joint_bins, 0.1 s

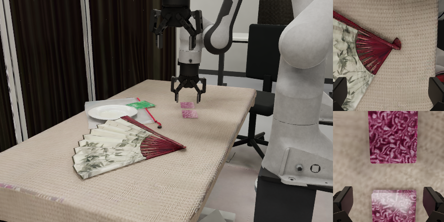R joints 9 11 8 -150 -7 162 46, 418 -115 44, 3 0 -100, -92 -38 -3, 74. L joints 1 -41 0 -154 0 112 45, 329 253 304, 0 0 -100, -100 -1 0, 85. Camera -15 1130 422, 37 -88 -31, -92 -39 0

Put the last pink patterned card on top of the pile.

125 132 125 130 127 130 123 223 128 128 128 128 128 128 128 255
